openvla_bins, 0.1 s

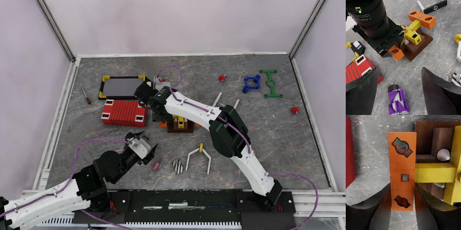R -41 12 1031, 3 4 100, 100 -1 -3, 29. L -86 86 857, 63 -62 47, 72 69 -5, 59. Camera 956, -3 -50 -86

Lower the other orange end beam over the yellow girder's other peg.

128 128 128 128 127 126 46 128 128 128 128 128 128 181
